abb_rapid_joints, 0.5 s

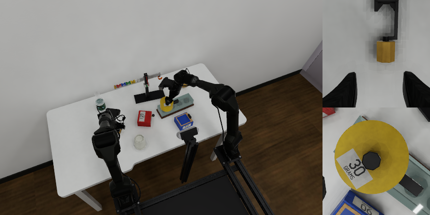R joints 24 110 -89 2 60 -19, 397 -135 153, 18 13 -98, 64 -77 1, 96. L joints -4 105 -64 -9 39 34, 375 240 73, 20 -12 -97, -55 -83 -1, 41. Camera -316 243 1181, 53 -23 -81, -40 -92 0
T_ROB_R: MoveAbsJ [24.1,110.0,-89.3,2.1,60.5,-19.2], vmax, fine, tool0;
T_ROB_R: g_MoveTo 96.0;
T_ROB_L: MoveAbsJ [-4.0,105.4,-64.0,-9.1,39.1,33.7], vmax, fine, tool0;
T_ROB_L: g_MoveTo 40.6;

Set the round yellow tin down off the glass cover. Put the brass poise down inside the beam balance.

T_ROB_R: MoveAbsJ [24.9,113.6,-91.2,2.7,59.8,-20.3], vmax, fine, tool0;
T_ROB_L: MoveAbsJ [-4.5,106.0,-64.9,-9.6,38.8,33.7], vmax, fine, tool0;
T_ROB_L: g_MoveTo 39.6;
